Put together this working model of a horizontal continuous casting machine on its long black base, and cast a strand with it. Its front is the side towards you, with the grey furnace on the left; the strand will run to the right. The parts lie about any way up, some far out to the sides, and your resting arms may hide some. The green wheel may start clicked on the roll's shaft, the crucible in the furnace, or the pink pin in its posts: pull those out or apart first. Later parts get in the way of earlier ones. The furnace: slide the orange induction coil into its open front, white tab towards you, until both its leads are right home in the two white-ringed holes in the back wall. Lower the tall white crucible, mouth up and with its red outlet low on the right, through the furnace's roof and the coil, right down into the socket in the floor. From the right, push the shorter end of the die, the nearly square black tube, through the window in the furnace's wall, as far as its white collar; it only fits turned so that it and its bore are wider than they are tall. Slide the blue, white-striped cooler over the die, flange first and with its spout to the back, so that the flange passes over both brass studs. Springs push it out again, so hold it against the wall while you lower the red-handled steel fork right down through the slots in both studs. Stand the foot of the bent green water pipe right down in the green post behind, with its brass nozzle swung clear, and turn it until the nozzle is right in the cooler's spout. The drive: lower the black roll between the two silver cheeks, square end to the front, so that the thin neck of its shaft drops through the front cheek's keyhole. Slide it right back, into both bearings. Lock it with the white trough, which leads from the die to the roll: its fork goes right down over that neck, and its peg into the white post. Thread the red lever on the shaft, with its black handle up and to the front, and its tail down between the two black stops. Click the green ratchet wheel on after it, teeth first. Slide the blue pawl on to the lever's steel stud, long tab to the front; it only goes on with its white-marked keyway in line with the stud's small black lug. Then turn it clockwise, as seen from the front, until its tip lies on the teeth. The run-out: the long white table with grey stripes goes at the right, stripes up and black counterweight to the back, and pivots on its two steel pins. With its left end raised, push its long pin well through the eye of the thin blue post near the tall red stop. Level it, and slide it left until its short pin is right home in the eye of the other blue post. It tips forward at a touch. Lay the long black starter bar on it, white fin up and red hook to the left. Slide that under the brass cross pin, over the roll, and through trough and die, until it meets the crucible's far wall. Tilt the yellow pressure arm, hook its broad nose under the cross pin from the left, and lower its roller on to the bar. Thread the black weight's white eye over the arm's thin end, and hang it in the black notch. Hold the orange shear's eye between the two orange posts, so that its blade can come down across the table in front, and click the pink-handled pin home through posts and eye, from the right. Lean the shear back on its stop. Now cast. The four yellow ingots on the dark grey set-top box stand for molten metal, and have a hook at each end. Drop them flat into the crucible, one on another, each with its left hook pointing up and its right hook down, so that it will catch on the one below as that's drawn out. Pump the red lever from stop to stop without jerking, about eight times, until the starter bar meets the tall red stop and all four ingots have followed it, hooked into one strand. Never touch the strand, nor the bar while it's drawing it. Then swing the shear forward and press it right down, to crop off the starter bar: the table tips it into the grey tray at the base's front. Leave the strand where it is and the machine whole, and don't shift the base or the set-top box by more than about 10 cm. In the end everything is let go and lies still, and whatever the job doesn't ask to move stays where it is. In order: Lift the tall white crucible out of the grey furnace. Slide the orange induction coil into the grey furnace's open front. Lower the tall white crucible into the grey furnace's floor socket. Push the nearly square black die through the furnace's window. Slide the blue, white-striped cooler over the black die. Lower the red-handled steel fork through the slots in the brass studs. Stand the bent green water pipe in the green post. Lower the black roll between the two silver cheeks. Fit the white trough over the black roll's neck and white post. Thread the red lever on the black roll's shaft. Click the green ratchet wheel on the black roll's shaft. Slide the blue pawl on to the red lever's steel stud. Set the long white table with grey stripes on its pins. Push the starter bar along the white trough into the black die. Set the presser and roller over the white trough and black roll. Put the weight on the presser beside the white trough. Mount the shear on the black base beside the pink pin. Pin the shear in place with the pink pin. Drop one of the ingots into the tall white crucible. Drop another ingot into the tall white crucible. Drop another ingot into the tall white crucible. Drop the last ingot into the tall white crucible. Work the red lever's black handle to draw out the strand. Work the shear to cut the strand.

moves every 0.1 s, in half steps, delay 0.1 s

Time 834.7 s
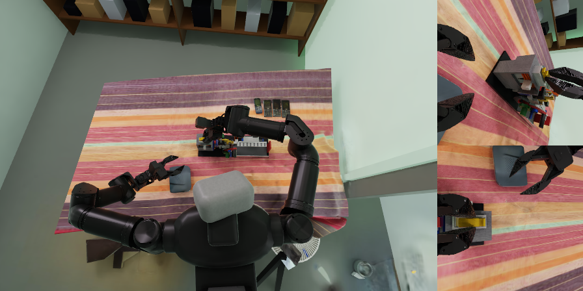C572 R472780349451587502503500600016e571691312 L441801323571548551559499419057e370699254

R502506499
R500506497
R500506497
R500506497
R502506496
R502506496
R500504497
R500504497
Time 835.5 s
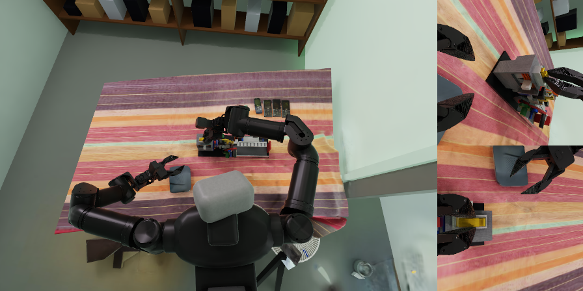C572 R472780349451587502503500600016e571692312 L441801323571548551559499419057e370699254

R500504497
R502504499
hold
hold
R502502499500500500514
R502502499500500500508
R502502499500500500506
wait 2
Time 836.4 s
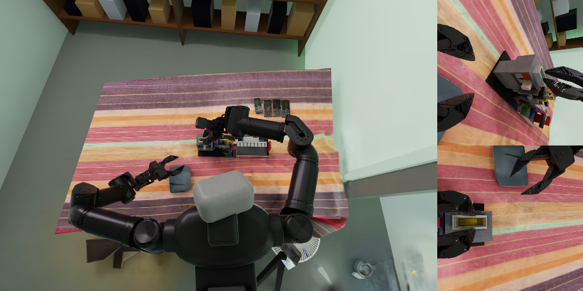C572 R472781349451587501503500600023e571692312 L441801323571548551559499419057e370699254

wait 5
R500488500
R500476500
R500466503
R498466504
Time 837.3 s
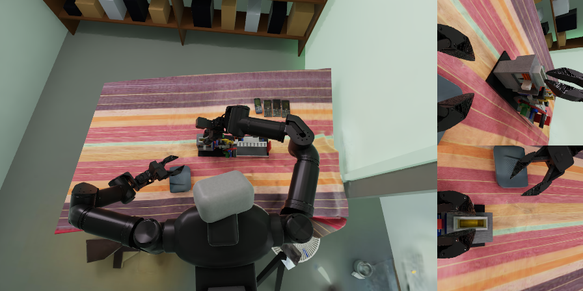C572 R472779348451587501503500600023e571691312 L441801323571548551559499419057e370699254

R500468503500502500510
R502466499498506501510
R501464502498508501508
R501464502498508501500
